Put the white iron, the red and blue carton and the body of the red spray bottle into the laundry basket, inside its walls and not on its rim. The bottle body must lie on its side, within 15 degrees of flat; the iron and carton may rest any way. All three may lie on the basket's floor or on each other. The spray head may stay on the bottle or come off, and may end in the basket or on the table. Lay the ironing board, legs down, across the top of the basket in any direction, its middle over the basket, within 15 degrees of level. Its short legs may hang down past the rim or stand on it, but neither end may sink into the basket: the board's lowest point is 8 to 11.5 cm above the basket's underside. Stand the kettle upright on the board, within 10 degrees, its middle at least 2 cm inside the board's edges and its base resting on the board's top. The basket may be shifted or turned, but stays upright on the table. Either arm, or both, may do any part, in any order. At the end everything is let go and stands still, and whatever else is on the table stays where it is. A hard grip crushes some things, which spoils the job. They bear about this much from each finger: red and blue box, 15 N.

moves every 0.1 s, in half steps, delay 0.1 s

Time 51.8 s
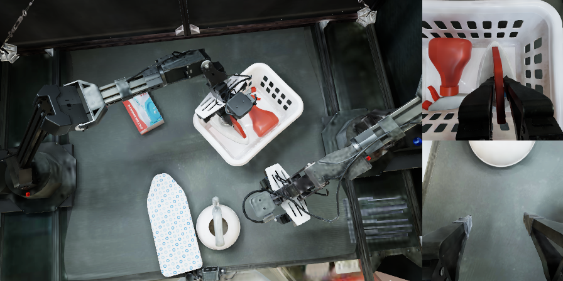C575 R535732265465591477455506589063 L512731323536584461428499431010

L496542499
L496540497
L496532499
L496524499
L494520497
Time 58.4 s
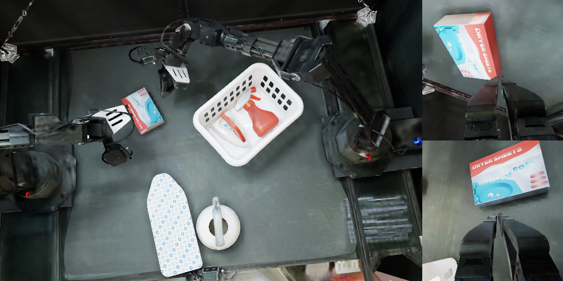C575 R460738345455573448463538585000 L431737331515589543412531465000

R491490509499500506500 L494516497499502506500
R491486507499500506500 L494516497499504508500
R493480505499500506500 L494516497501504508500
R494474503499500508500 L494514497501502506500
R494474503499500506500 L494516499501502508500
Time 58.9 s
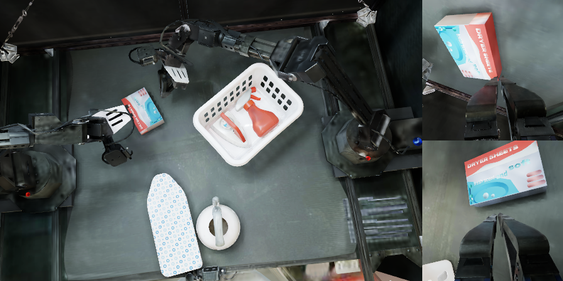C575 R460740345455572448463538585000 L431737331515589543412532465000

R496476503 L494516497501502508500
R496478503 L494516497499502506500
R496478503 L494516497499502508500
R496476503 L494516497499504508500
R495474505 L494516497501504508500
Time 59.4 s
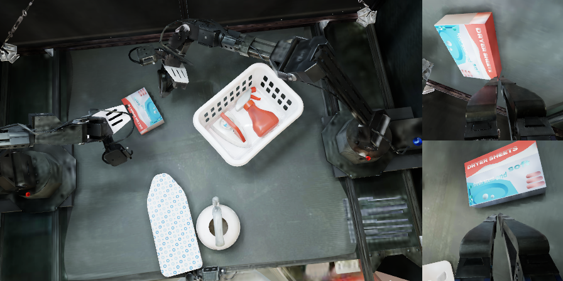C575 R459740346455572448463538585000 L431737331515589543412531465000

R495476505 L496514499501502506500
R496476503 L494514499501502506500
R497476504 L494516497501502506500
R497476504 L494516497499502506500
R497478504 L494516497499504508500
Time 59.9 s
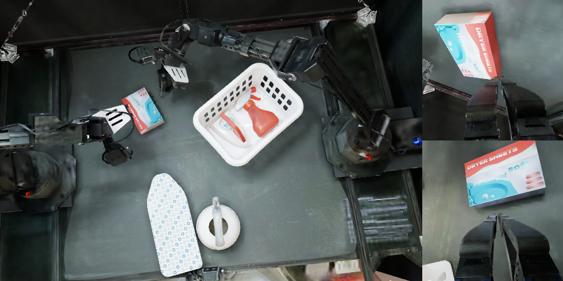C575 R459740346454572448463538585000 L431736331515589543412532465000

R498478500 L494516497501504508500
R496476501 L494516497501502506500
R496478501 L494516499501502506500
R496478501 L494516497499502508500
R496478501 L494516497499502508500
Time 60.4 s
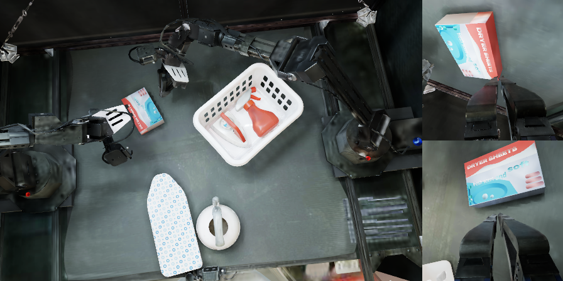C575 R459740346454572448463538585000 L431736331515589543412532465000

R498480502 L492516497499502508500
R498482502 L494516497501504506500
R496482499 L494514499501504506500
R498482500 L494516497501502508500
R498484500 L492516497501502508500
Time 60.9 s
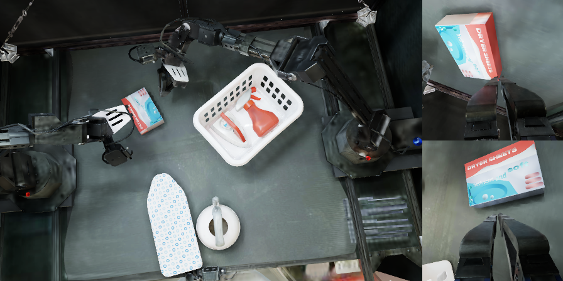C575 R459739346454572447463538585000 L431737331515589543412532465000

R498482502 L492516497499502508500
R496482501 L494516497499504508500
R498482500 L494516497501504508500
R496482499 L494514499501502506500
R498482500 L494516497501502506500
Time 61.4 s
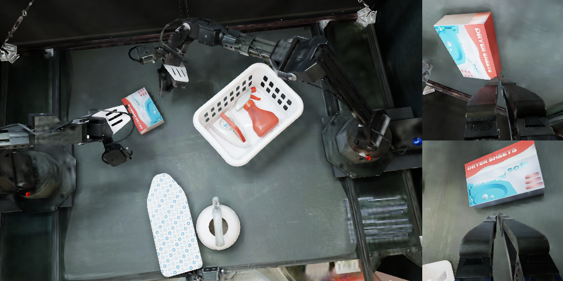C575 R459739346454572447463538585000 L431737331515589543412531465000

R496482499 L494516497499502506500
R498482500 L494516497499504508500
R496482499 L494516497501504508500
R498482500 L494516497501502508500
R496482499 L494516499501502508500
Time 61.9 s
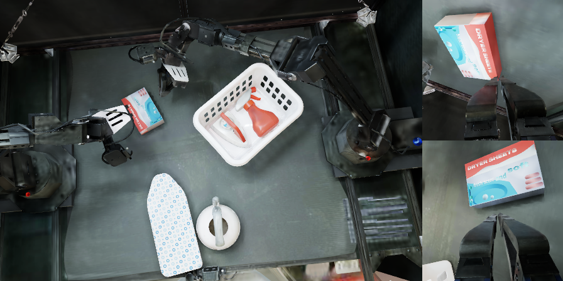C575 R459739346454572447463538585000 L431737331515589543412532465000

R498482500 L494516497499502508500
R496482499 L494516497499502506500
R492508497 L492542499501502506500
R489526494 L490562501501502506500
R489530492 L488564498501504510500
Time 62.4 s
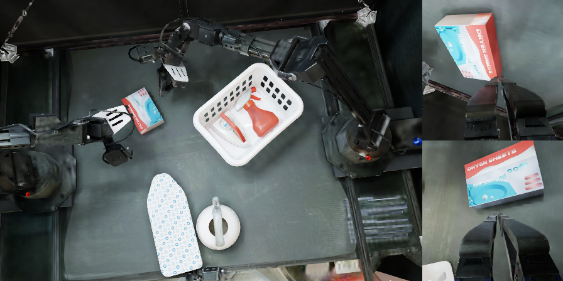C575 R458740346453571448463538585000 L431739331516589543413533464000

R487534488 L488562500499504510500
R486530486 L490558501499504510500
R484526482 L490556503499502510500
R486522482 L488550502499502510500
R490514487 L486542500499502510500
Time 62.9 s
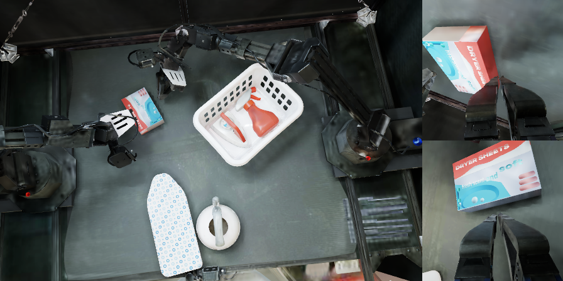C575 R456747346453571448464538585000 L432747332516589543412533465000

R488510486 L488536500499502510500
R488510486 L492534503499502510500
R486510482 L493532505499502510500
R484510480 L497530506499500508500
R484508482 L501528506499500506500
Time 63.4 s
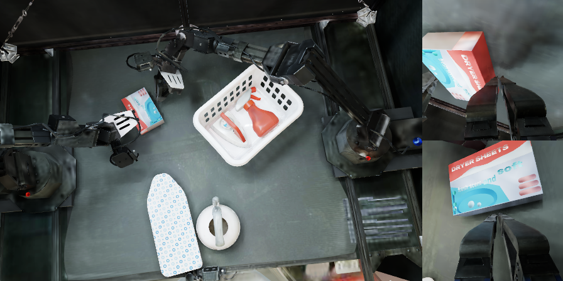C575 R455749345453571448463537585000 L433751332515589543412531466000

R490506487 L499524504499502506500
R493504489 L498520502501502506500
R497502492 L494518501501502508500
R497502492 L494516499499502508500
R497500490 L494516499499502508500
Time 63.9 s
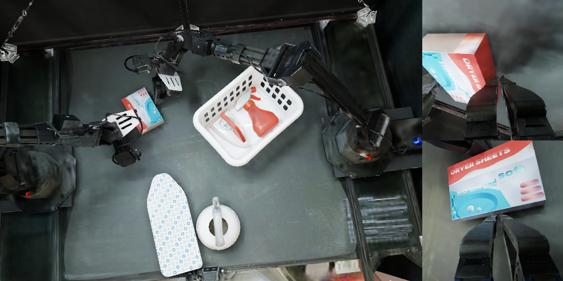C575 R454749344453571448463537585000 L433751333515589543412532465000

R497500490 L494516499499502508500
R497502490 L492516499499502506500
R497500490 L492518499499502508500
R497500490 L492518499499502508500
R497500490 L492516499499502508500
R497500490 L492518499499502508500
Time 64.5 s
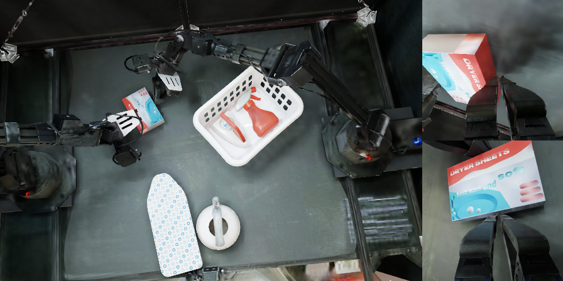C575 R454749344453571448463537585000 L434751333515589543412532466000

R497500490 L492516501501500506500
R497500490 L492516499501502506500
R497500490 L490518499499502508500
R497502490 L490518497499502508500
R497502490 L490518497499502508500
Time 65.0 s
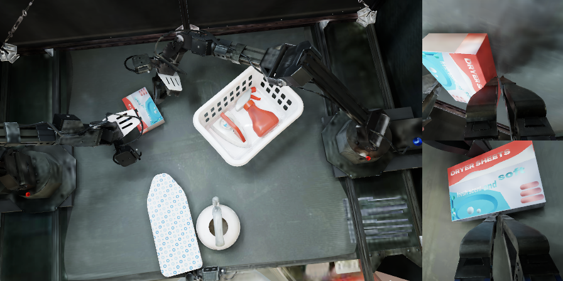C575 R454749344453571448463537585000 L434751333515589543412532465000

R497500490 L490518499499502508500
R497500490 L490518499499502508500
R497502490 L490518499499502508500
R497500490 L490518497499502508500
R497502490 L490516499499502508500
R499500492 L490518499499502508500
R499502492 L490518499499502508500
R499500492 L490518499499502508500
R497500492 L492516499501502506500
R497500492 L492518499499502508500
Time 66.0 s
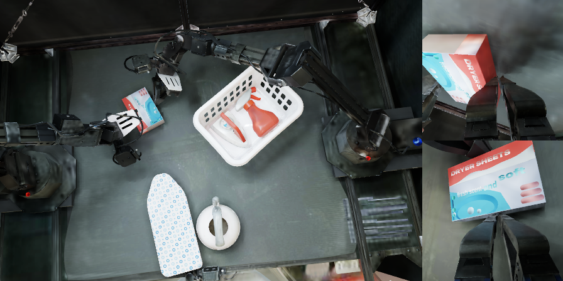C575 R453749344453571448463537585000 L434751333515589543412532465000

R499502492 L490518499499502508500
R499502492 L490516497499502508500
R499502492 L490518499499502508500
R499502492 L490518499501502508500
R497500490 L492516499499502506500
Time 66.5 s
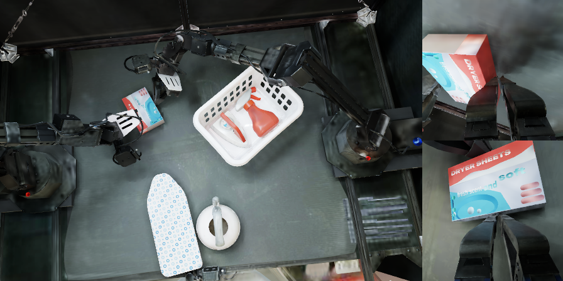C575 R453749344453571448463537585000 L434751333515589543412532465000

R495500489 L494516499499502508500
R495502489 L494518499499502508500
R497502490 L492518501499502508500
R497500492 L494516499499502506500
R488502484 L503516506501502506500
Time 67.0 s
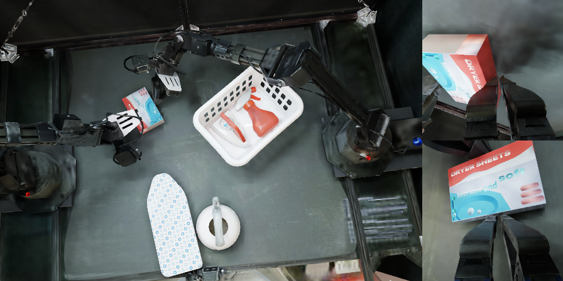C575 R453749344453571448463537585000 L434751333515589543412532465000

R484502482 L507516507499502506500
R484502480 L505514507499502506500
R487500478 L505512505499502506500
R488500472 L506512503501504506500
R488498472 L506512503501504504500
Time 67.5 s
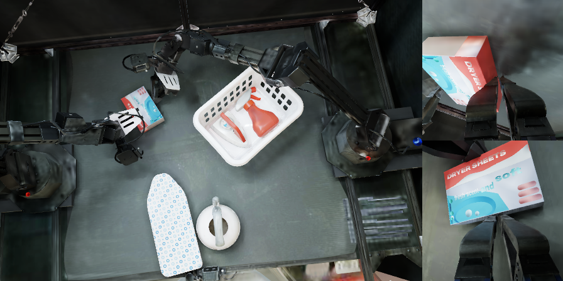C575 R452750345453572449464537586000 L434752334513590542412530464000

R490498470 L506512501501506504500
R488498468 L508510501501506504500
R488500468 L508510501501506504500
R488498468 L508510501501506504500
R488500468 L506510501501506504500
